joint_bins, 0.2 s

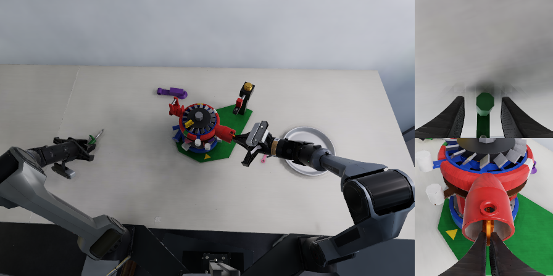R joints 11 102 -40 -71 -43 35, 327 -57 130, 38 78 -49, 91 -42 2, 3. L joints 51 121 -56 -65 42 -49, 326 497 20, 57 -26 -78, 41 91 -1, 33. Camera -17 24 871, 42 2 -91, 5 -100 0

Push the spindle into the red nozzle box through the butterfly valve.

128 128 128 128 128 128 0 127 130 126 129 130 125 81
